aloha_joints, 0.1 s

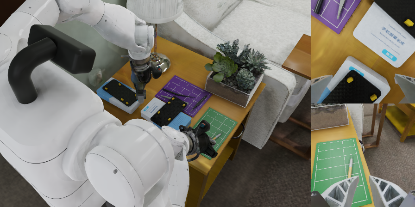R joints -97 -66 55 -109 46 23 -55, 432 -165 106, 75 -16 -64, -21 -98 0, 22. L joints -2 -69 55 -63 -90 40 -23, 484 193 77, 0 0 -100, -78 -62 0, 88. Camera -199 -396 1089, 51 38 -77, 60 -80 0
[-0.030, -1.200, 0.952, -1.094, -1.576, 0.707, -0.409, 0.83, -1.692, -1.147, 0.954, -1.910, 0.803, 0.397, -0.959, 0.20]

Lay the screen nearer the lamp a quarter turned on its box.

[-0.069, -1.166, 1.024, -1.125, -1.422, 0.583, -0.523, 0.83, -1.692, -1.147, 0.954, -1.910, 0.803, 0.397, -0.959, 0.22]
